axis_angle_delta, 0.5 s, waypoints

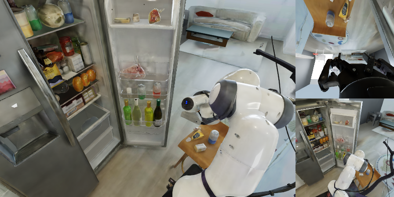R 380 -592 971, 11 -76 -64, 99 17 -2, 87. Camera 33 238 1756, 55 -51 -66, -68 -74 0

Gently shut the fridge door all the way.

position: 12.4 8.1 16.9; rotation: 0.33 0.02 0.94 16.1; gripper: 8.8
